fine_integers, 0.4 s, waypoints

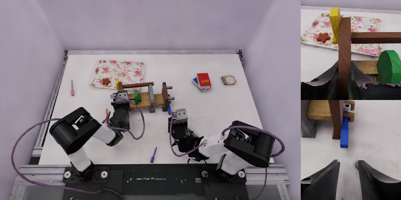R 252 -99 59, 96 15 -25, 16 -99 3, 30. L 349 158 124, 99 13 2, 13 -99 1, 14. Camera -189 24 952, 53 -1 -85, 0 -100 0
25206,-9938,5905,-24210,-2196,-18706,2965,34858,15844,12417,-21408,-1407,-21766,1396

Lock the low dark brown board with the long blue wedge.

28705,-8261,5060,-23838,-1759,-18634,3000,34885,15832,12417,-21403,-1389,-21757,0
